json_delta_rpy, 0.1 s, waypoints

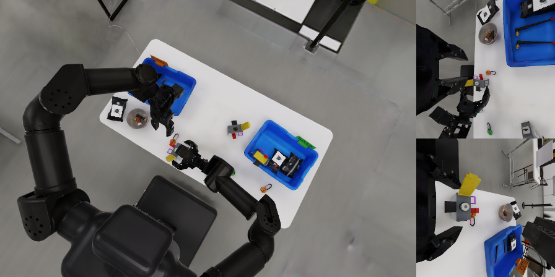R 318 126 47, 1 71 -70, 100 -2 0, 104. L 355 205 209, -34 1 -94, 3 -100 -2, 53. Camera 292 -82 1152, 15 9 -98, 52 -85 0

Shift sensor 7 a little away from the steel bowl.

{"right": {"position": {"x": -1.0, "y": 1.7, "z": -4.0}, "rotation": {"roll": -0.1, "pitch": 0.0, "yaw": 0.1}, "grip": 0.55}, "left": {"position": {"x": 0.4, "y": 0.1, "z": -0.6}}}
